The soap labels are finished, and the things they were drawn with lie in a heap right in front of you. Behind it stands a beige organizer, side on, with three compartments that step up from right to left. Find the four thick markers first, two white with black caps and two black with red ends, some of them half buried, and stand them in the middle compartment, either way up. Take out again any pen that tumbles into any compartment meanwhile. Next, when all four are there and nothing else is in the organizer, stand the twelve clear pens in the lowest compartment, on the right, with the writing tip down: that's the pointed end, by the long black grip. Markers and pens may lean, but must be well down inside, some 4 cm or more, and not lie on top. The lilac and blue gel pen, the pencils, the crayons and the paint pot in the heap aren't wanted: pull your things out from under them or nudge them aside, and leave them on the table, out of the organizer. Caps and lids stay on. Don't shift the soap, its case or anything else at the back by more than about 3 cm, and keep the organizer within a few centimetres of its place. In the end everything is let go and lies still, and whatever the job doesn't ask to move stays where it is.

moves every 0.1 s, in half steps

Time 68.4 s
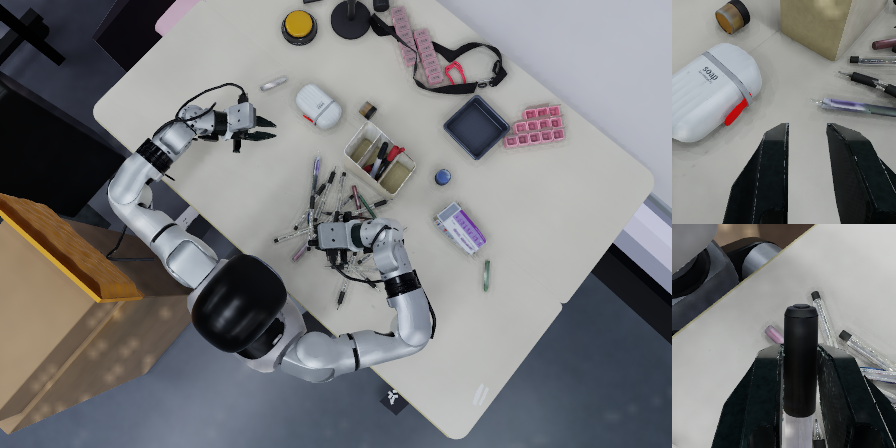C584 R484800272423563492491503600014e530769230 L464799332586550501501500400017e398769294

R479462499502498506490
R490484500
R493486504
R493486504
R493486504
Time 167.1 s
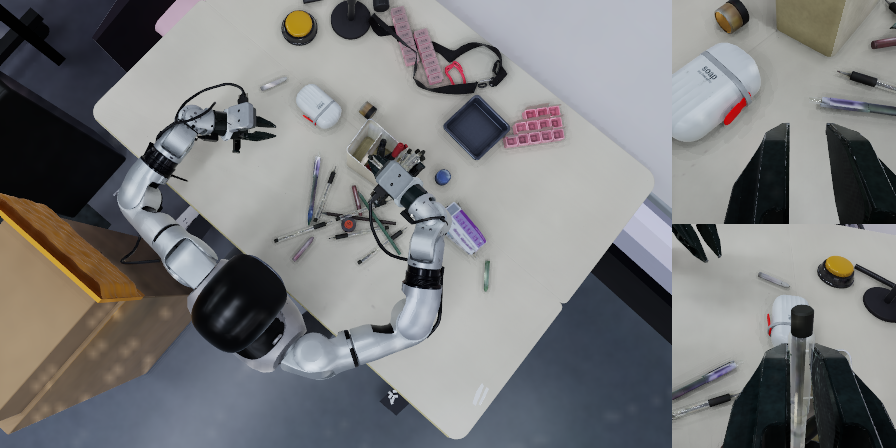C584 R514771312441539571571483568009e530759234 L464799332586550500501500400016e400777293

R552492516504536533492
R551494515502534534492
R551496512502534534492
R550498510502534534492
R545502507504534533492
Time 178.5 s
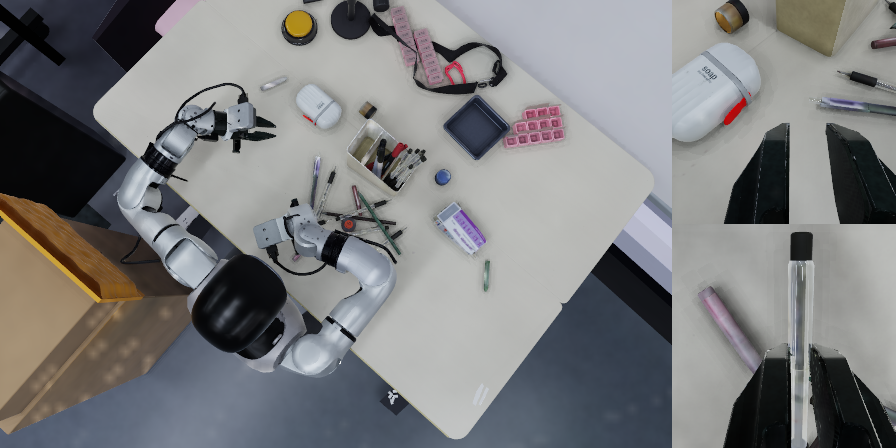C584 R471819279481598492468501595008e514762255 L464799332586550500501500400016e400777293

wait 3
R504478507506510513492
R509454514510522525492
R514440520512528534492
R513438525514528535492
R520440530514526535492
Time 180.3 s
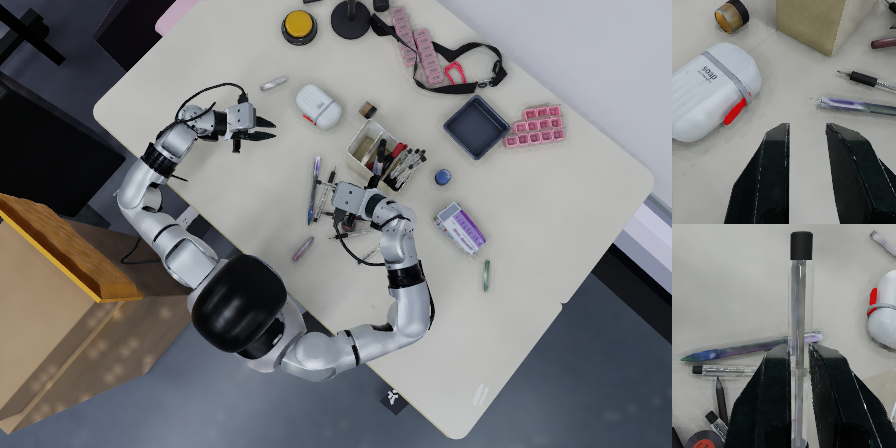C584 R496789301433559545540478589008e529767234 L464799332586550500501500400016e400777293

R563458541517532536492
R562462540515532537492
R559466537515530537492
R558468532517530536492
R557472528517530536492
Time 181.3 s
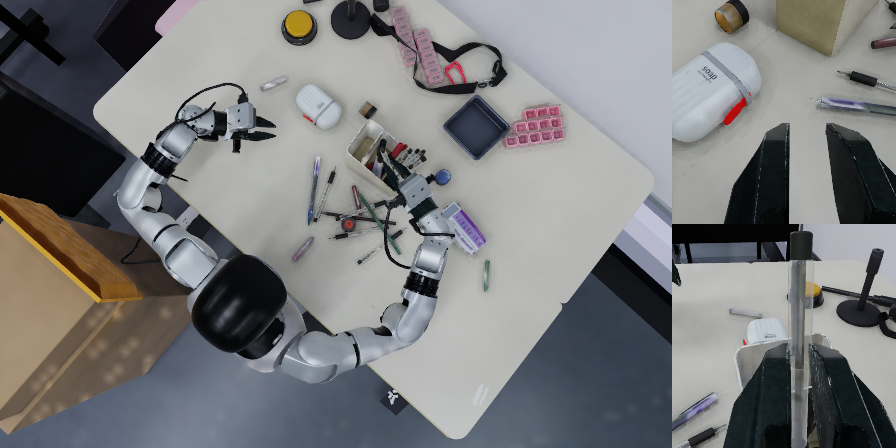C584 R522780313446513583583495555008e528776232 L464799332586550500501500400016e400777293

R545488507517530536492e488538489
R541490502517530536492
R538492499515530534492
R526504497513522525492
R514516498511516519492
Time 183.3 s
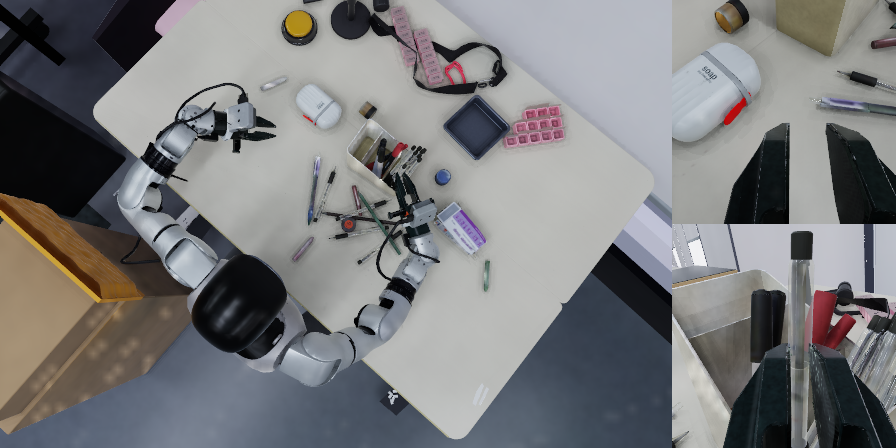C584 R530803311470488595594515532008e518793231 L464799332586550500501500400016e400777293

R487514500
R487510500
R486508502
R484504503
R484504503
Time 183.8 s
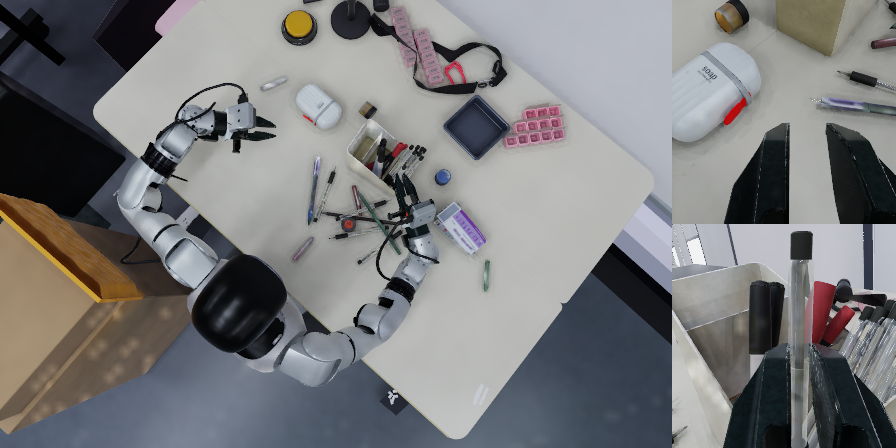C584 R530804310470489595594515532008e517794231 L464799332586550500501500400016e400777293

R486504502
R488502502
R493502501
hold
hold
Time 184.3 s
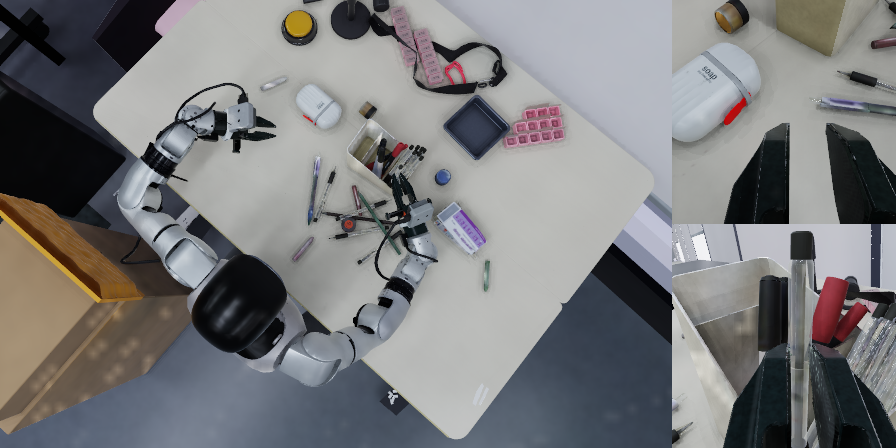C584 R528804311468490594593514533008e517794231 L464799332586550500501500400016e400777293

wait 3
R500500500500500500514
R500500500500500500508
R500500500500500500505
hold
hold
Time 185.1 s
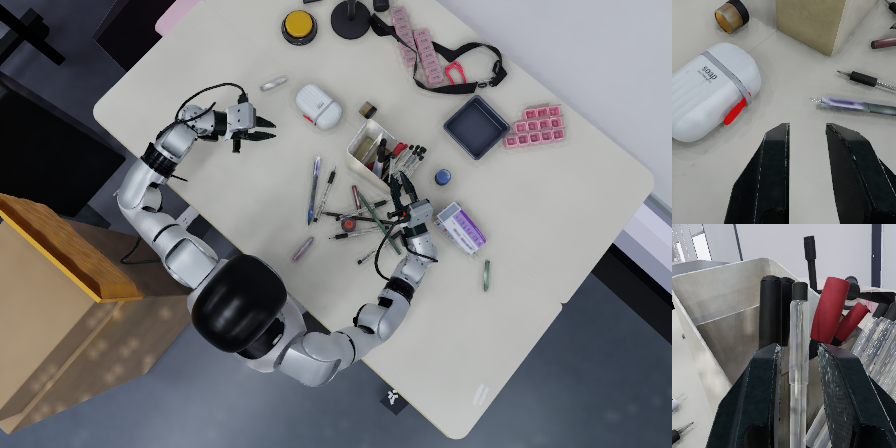C584 R528804311468490594593514533016e517794231 L464799332586550500501500400016e400777293

hold
R510492474
R519484448
R514480444501496494505
R504470461505490491505
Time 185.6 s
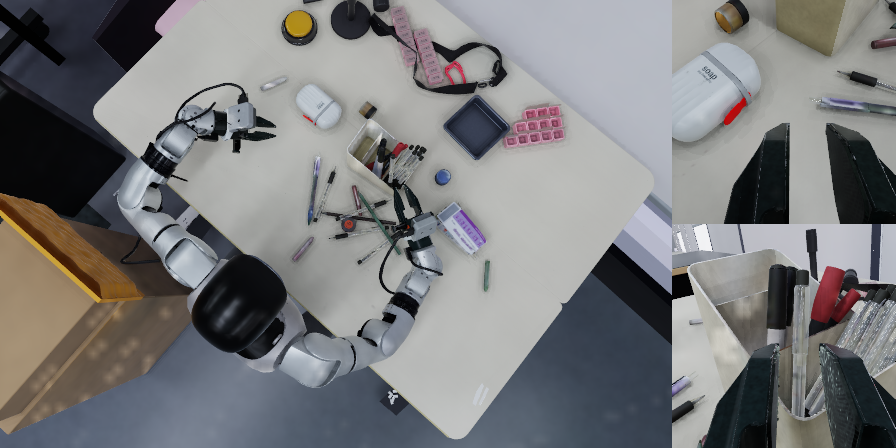C584 R530804303466492594593511535019e519794224 L464799332586550500501500400016e400777293

R491480479505482481500
R485490489504476473500
R481498495502474465500
R479508497501474463500
R475510495501472463500
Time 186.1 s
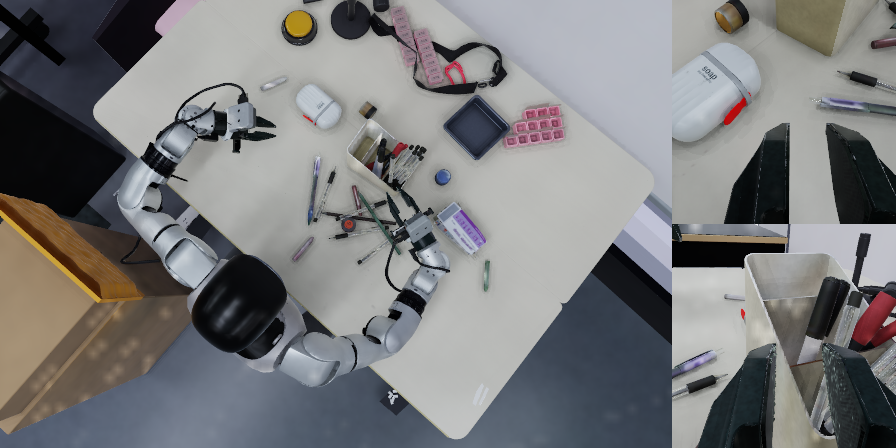C584 R525801301447499585584490553020e522791226 L464799332586550500501500400016e400777293

R476510496501474463500
R475510495499474464500
R472510495499474464500
R471510496501472463500
R472510497501472463500
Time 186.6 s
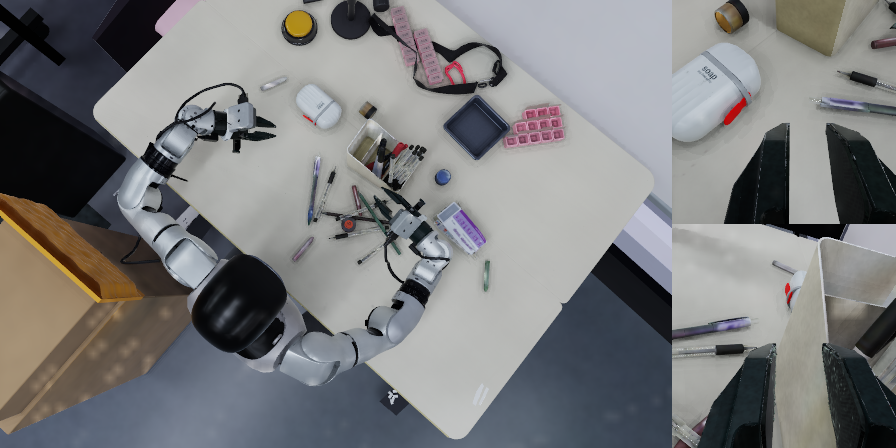C584 R517803300431516570564469570020e523787231 L464799332586550500501500400016e400777293

R472512497502472465500
R473512496502474465500
R472512497501474463500
R472512497501472463500
R469510497501472463500
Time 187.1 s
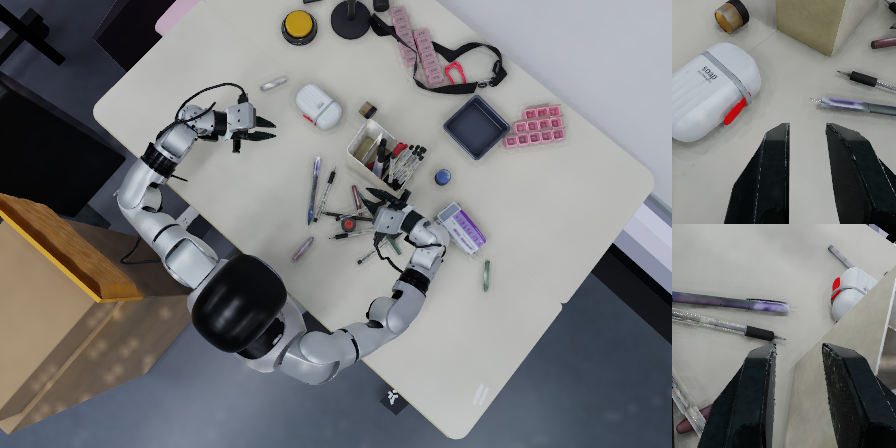C584 R510805300423535554536454581020e523784236 L464799332586550500501500400016e400777293

R472512497502472465500
R472512497501472463500
R473510499503472463500
R473512496501474463500
R470510499502472465500
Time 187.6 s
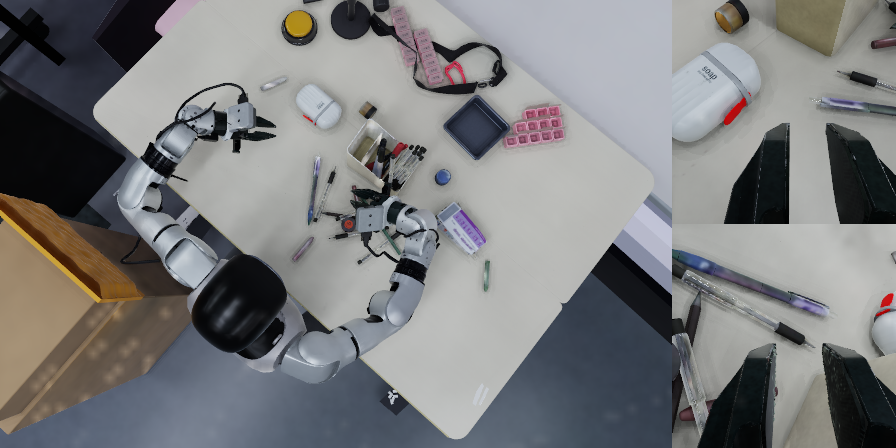C584 R503808298426556537502448585020e523781239 L464799332586550500501500400016e400777293

R473508502502472465500
R476510502502474465500
R476512499503474463500e501472517
R477512501503474463500e500472518
R477512501502472465500
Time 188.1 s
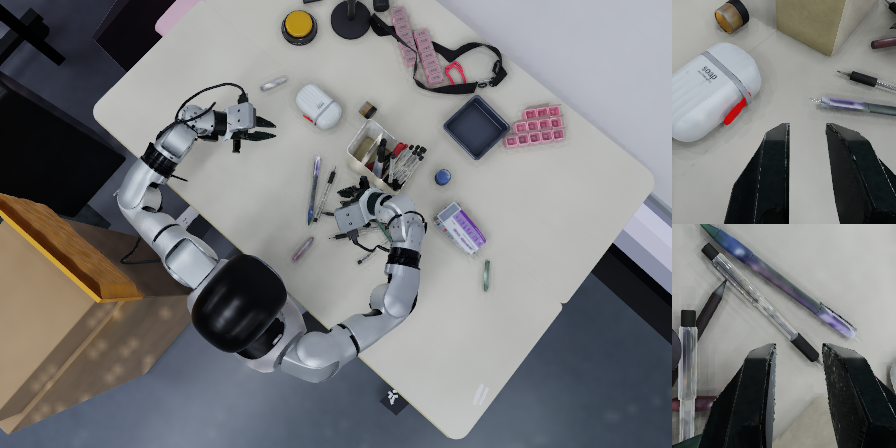C584 R497811298438575522469450581020e522776243 L464799332586550500501500400016e400777293

R478514502500474466500
R481512503502474465500
R486512502502474465500
R487510503502474465500
R488510502503474463500
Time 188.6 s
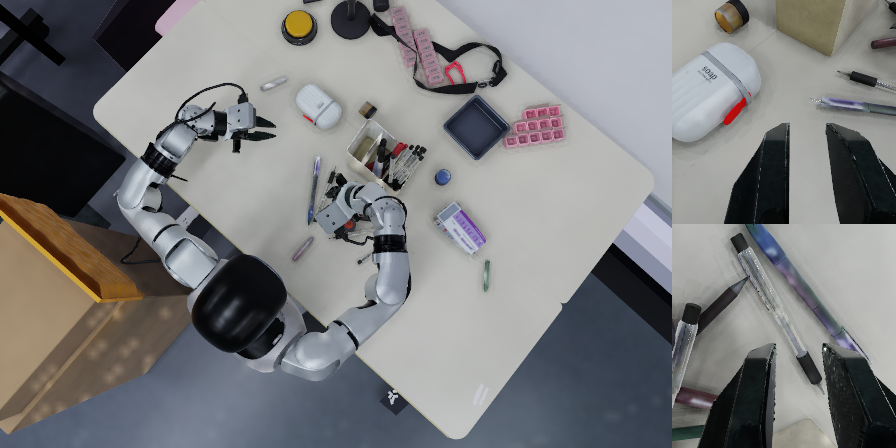C584 R492814298456589510439462569020e519773249 L464799332586550500501500400016e400777293

R488512502503474463500
R491512502503476463500
R494512505503476463500
R498510504502476465500e481474524
R499506506502484477500e486476517
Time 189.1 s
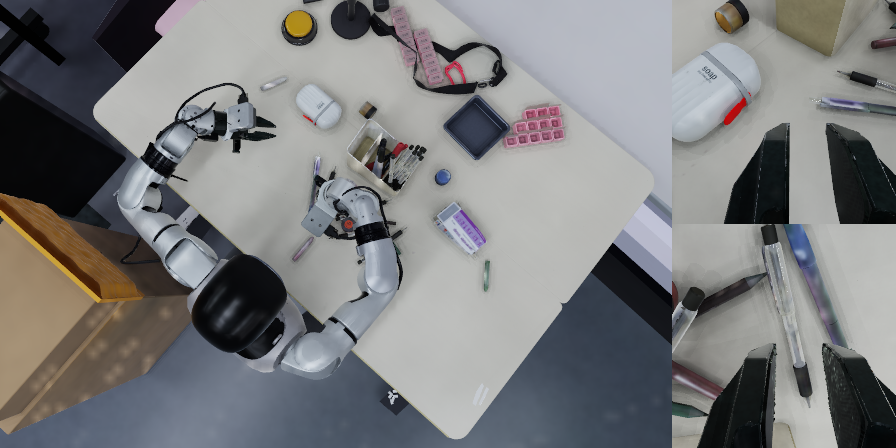C584 R489817298480598505417480553020e515770254 L464799332586550500501500400016e400777293

R504506505502486477500
R500510503502482475500
R499510506503476466500
R505512506503474463500
R508506506502486475500
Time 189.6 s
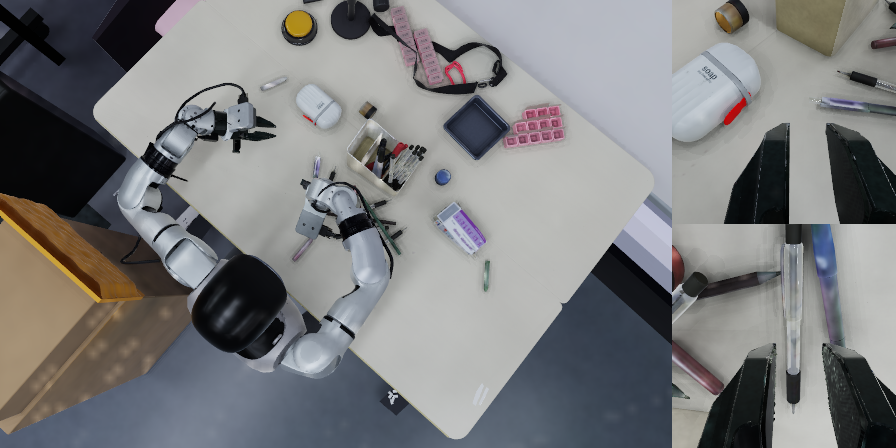C584 R488820297499600504407498536020e511767257 L464799332586550500501500400016e400777293

R511500507503496487500
R511496507
R505494506
R504494507
R505494506
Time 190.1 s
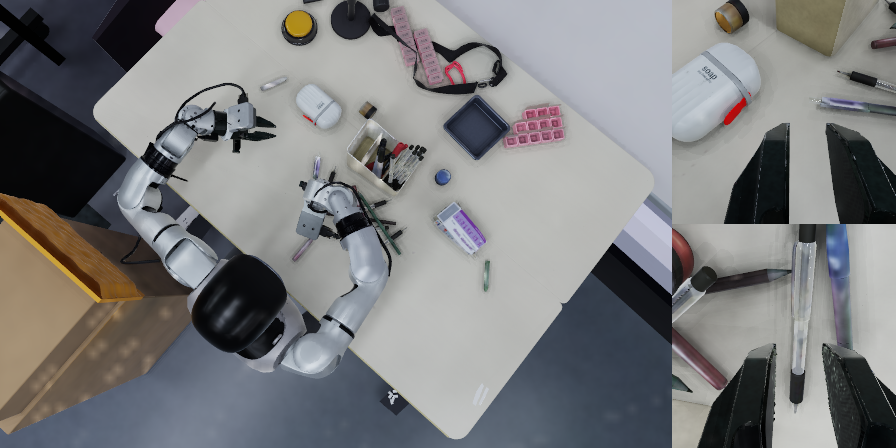C584 R488821297503600505406501534020e510767258 L464799332586550500501500400016e400777293

R505494506
R502496506
R501496504
hold
hold
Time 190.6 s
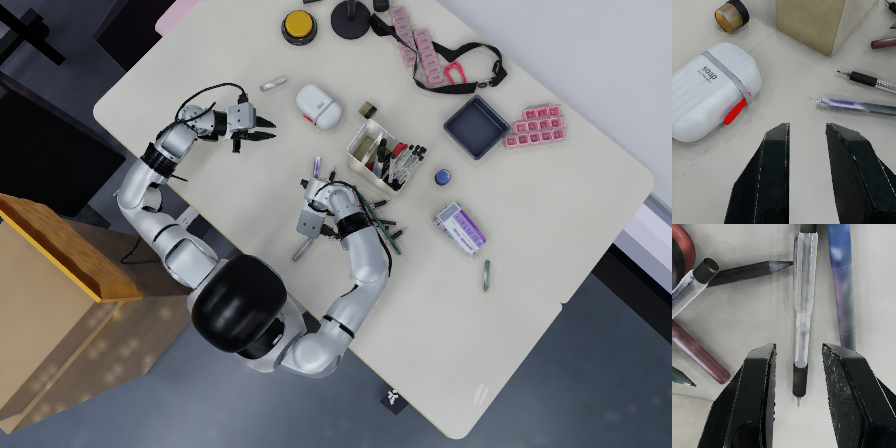C584 R489820298503600505406501535020e510767258 L464799332586550500501500400016e400777293

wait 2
R501522507
R503544513
R506556511
R510556502
R509546498
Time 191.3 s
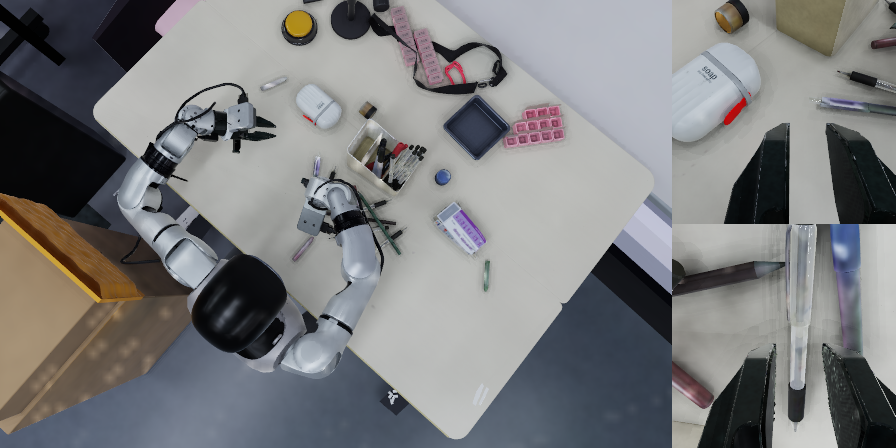C584 R489828300503600506407500536020e506770259 L464799332586550500501500400016e400777293

R507538496
R506524495
R505514496
R502508496
R503506495
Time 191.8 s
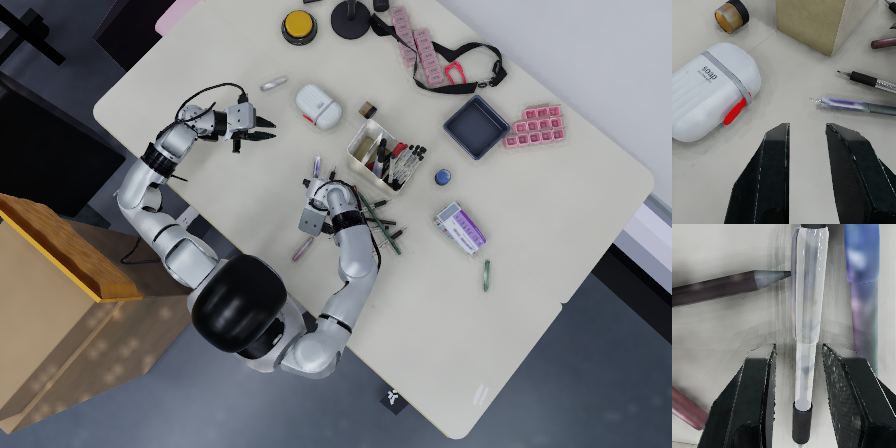C584 R489831300503600506407501536020e505772259 L464799332586550500501500400016e400777293

R501506494497500500479
R501506494497500500479
R502506496497500500491
R502504496497500500492
R501504494497500500492
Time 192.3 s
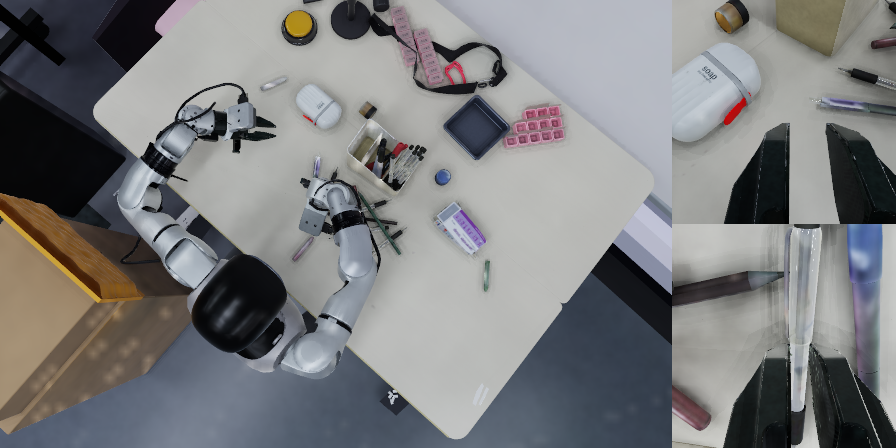C584 R490831300503600506407501536008e505771259 L464799332586550500501500400016e400777293

R499504496498500501492
R497486497
R499470496
R497438497
R491412505
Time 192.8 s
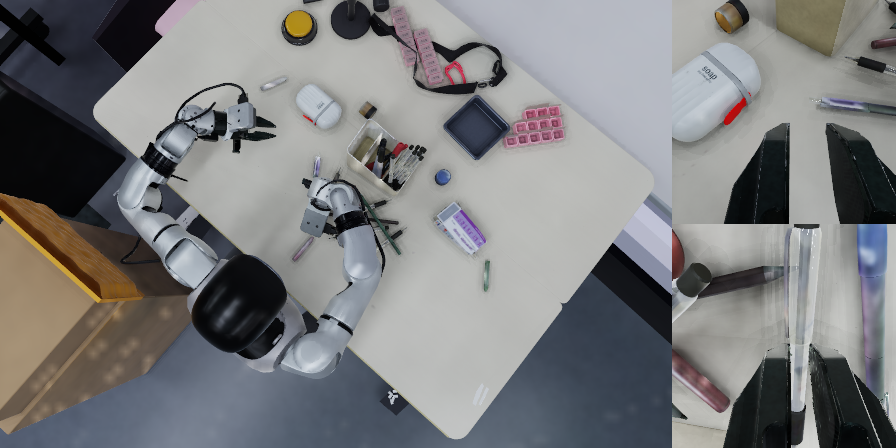C584 R491825299505600504407503536008e507769259 L464799332586550500501500400016e400777293

R487434506
R487468503
R491488502
R493490504
R494490505
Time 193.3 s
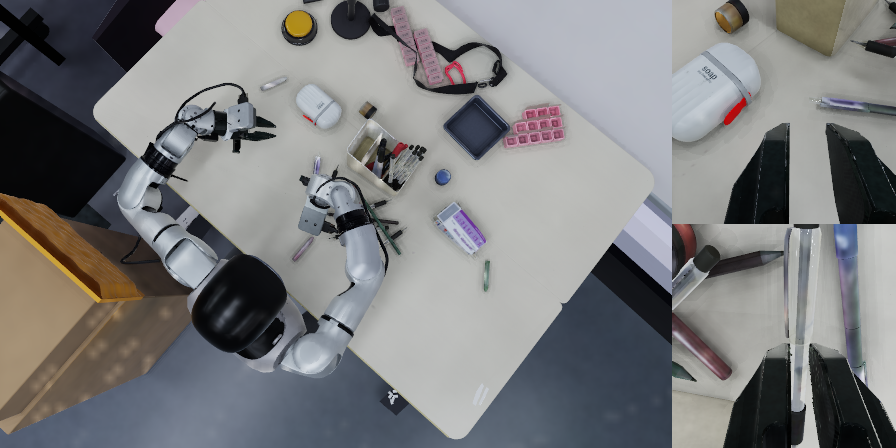C584 R490820299503600504407501536008e508766259 L464799332586550500501500400016e400777293

R497492505
R498494504
hold
hold
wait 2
R508468485500504503492
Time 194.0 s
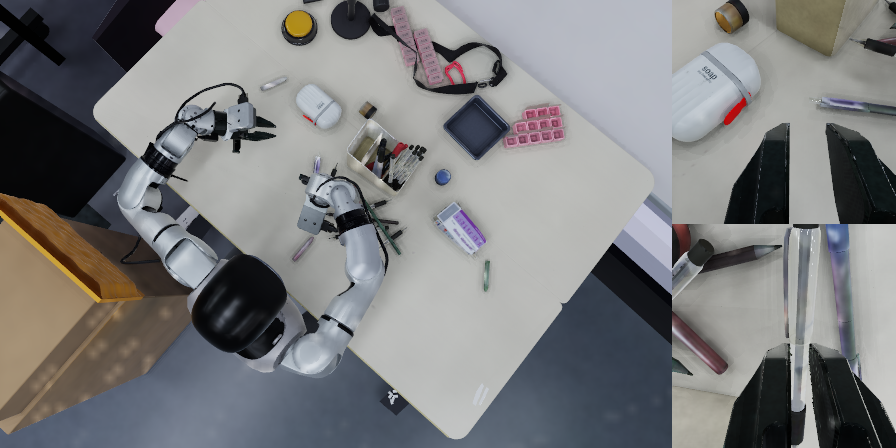C584 R490819300502600505407500536008e509765258 L464799332586550500501500400016e400777293

R517436470501508507492
R507428471501518520492
R493440479499524530492
R488448489498528535492e528466477
R494450492498530535492e526462475
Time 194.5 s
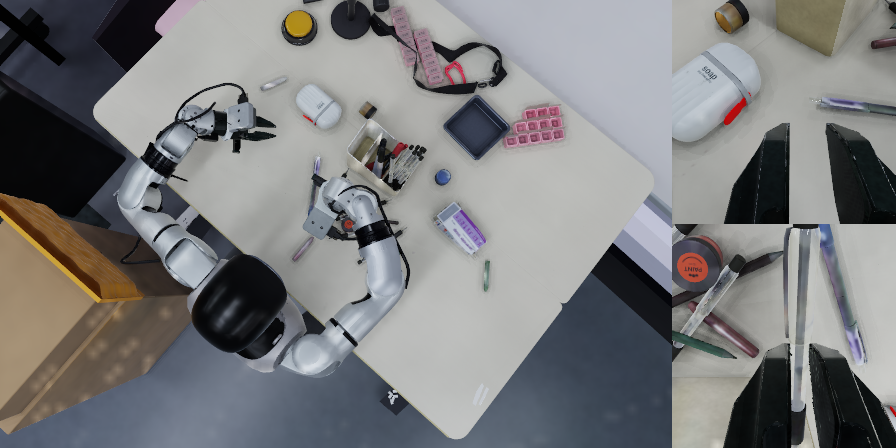C584 R493805296488599506416487552008e518760252 L464799332586550500501500400016e400777293

R498456494498532535492
R496464493497532537492
R502462499498532535492
R503458503499534537492
R504458505499532537492e516486476
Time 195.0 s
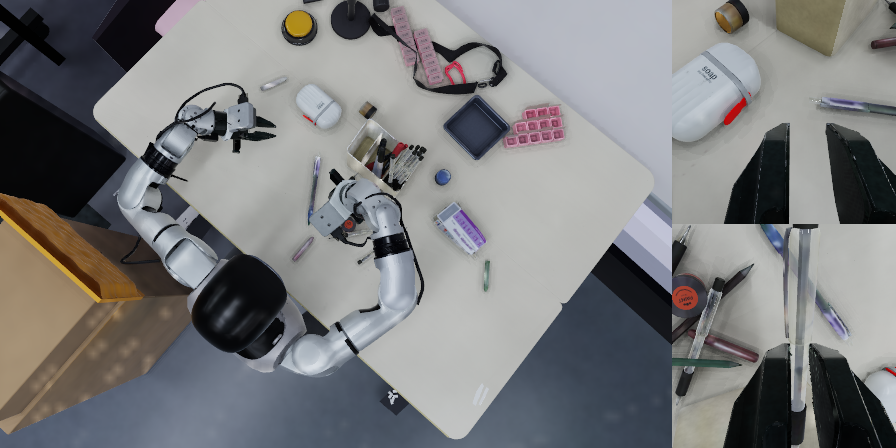C584 R494796295466593511437469571008e523757246 L464799332586550500501500400016e400777293

R508460506499534537492e515486474
R512464508500534534492
R512468508498534535492
R516468510498534535492
R516466513499534537492
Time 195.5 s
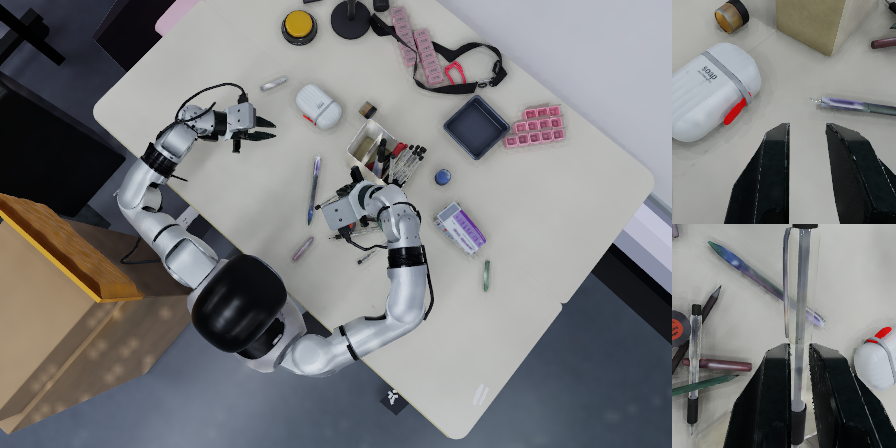C584 R497789297448583521466457584008e526755241 L464799332586550500501500400016e400777293

R520468517501534536492
R521468516501534536492
R525470518501536536492
R527472517501536536492
R528474518501534536492
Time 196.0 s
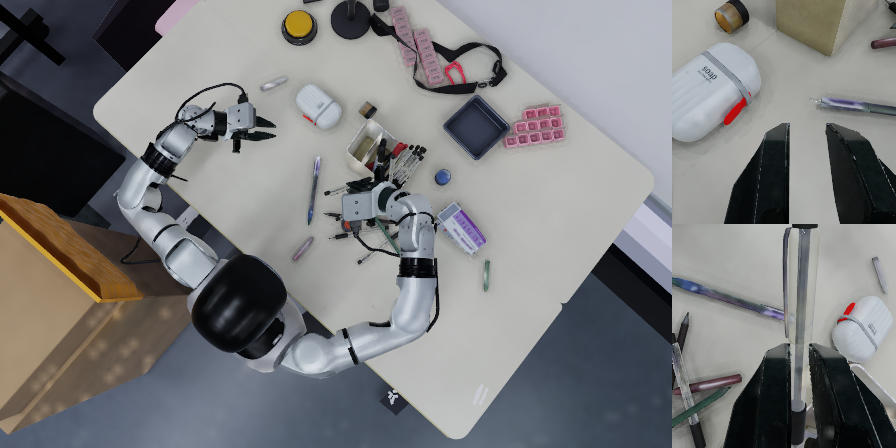C584 R502783300436568535500453588008e529757237 L464799332586551500501500400016e400777293

R528474518501534536492
R529476520501536536492
R531478519500536534492
R532480517500534534492
R532482517501534536492
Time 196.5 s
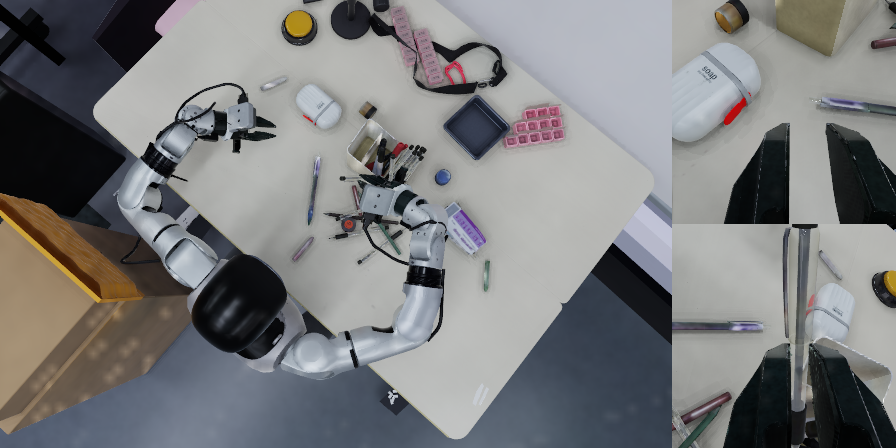C584 R508779303432552552533458585008e530759233 L464799332586551500501500400016e400777293

R535486518501536536492
R537486516502536534492
R536486515501534533492
R533488514501534533492
R533490514500534534492
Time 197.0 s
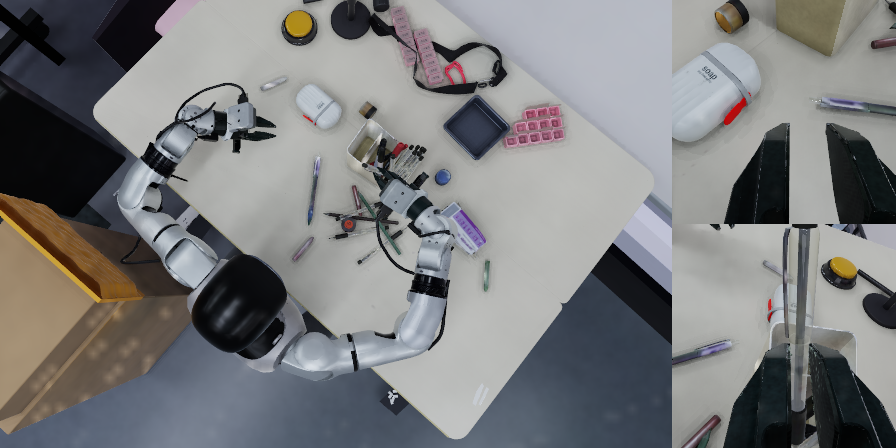C584 R516778307438535570564471571008e531762230 L464799332586551500501500400016e400777293

R534494513500534534492
R535496510501532536492
R535496510502534534492
R533498509501534533492
R532498507501532533492
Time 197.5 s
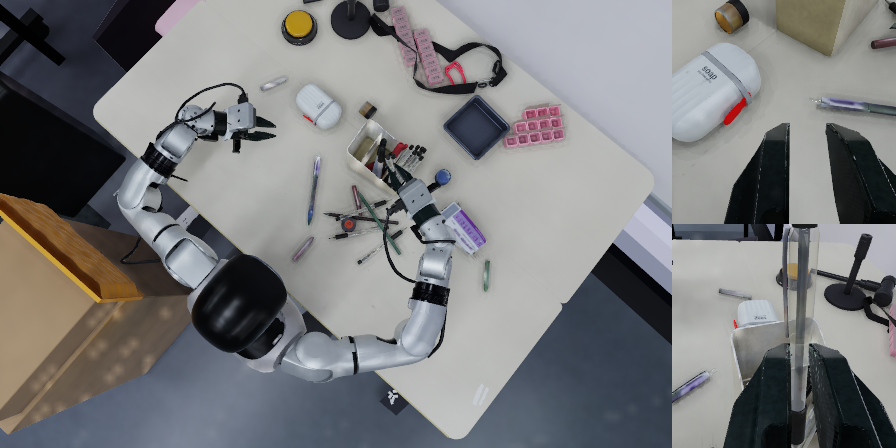C584 R524779309451522584585490552008e532766226 L464799332586551500501500400016e400777293

R534502506501532533492
R534502506501534533492
R527522504502526524492
R520542502501516517492
R510544500504508507492
